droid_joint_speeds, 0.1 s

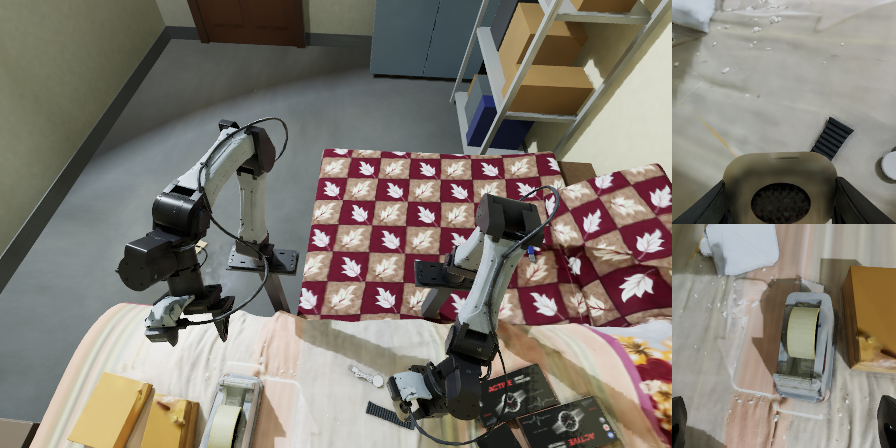R joints -12 66 73 -57 -19 -12, 301 -290 378, 66 18 -73, 15 -98 -11, 95. L joints -12 95 49 -9 26 53, 361 130 165, 41 -53 -74, -90 -36 -24, 49. Camera 448 -17 1025, -55 -5 -84, -9 100 0

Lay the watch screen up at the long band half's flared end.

[0.15, -0.05, -1.26, 1.80, -1.04, 0.02, 0.11, 0.01, 0.22, -0.31, 1.34, 0.75, 0.61, 0.64]
